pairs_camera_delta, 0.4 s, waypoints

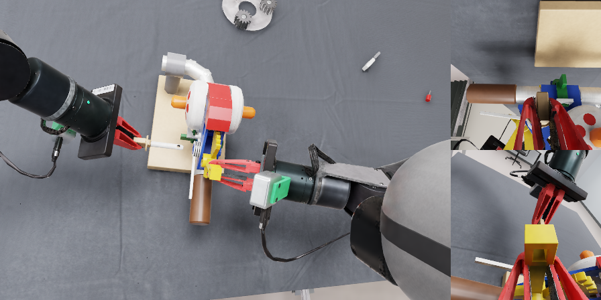R -12 29 522, -98 -18 7, 16 -97 -17, 12. L -144 -15 546, 43 33 84, 4 -94 35, 9. Camera 700, 24 -32 -92

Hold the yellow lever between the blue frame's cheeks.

R: position x=+0 y=-4 z=+2 rotation rx=+0.2 ry=-0.2 rz=+0.4 grip=-12 | L: position x=-1 y=+0 z=+0 rotation rx=+0.1 ry=+0.1 rz=+0.3 grip=-9
